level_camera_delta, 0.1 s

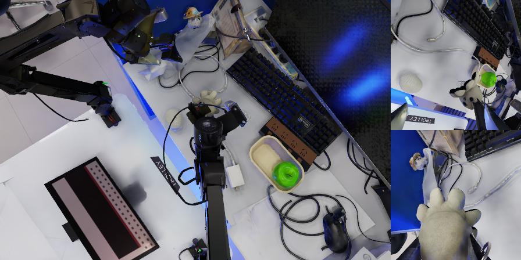R 28 760 247, 3 60 80, 53 67 -52, 46. L -77 683 363, 60 80 -4, 78 -59 -21, 78. Camera 960, -1 97 25, 100 1 0

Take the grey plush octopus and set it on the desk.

R488536491466493501455 L467512530521507495501
